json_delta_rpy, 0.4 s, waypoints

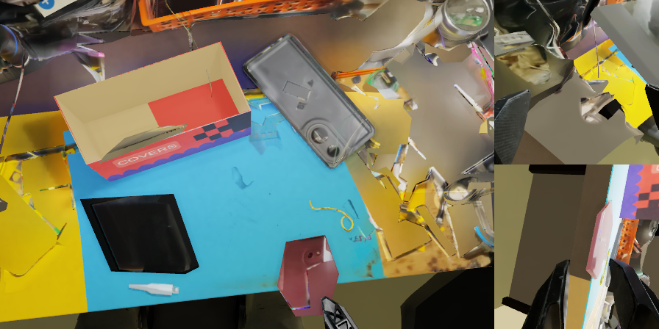R 104 -170 2, 82 46 -35, 30 17 94, 29. L 160 354 254, 70 -40 -59, -47 -88 4, 82. Camera 134 6 846, 17 -9 -98, 0 -100 9

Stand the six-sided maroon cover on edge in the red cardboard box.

{"right": {"position": {"x": 13.2, "y": 6.9, "z": 2.1}, "rotation": {"roll": 0.2, "pitch": -0.3, "yaw": 0.0}, "grip": 0.00}, "left": {"position": {"x": 0.0, "y": -0.1, "z": 0.1}}}
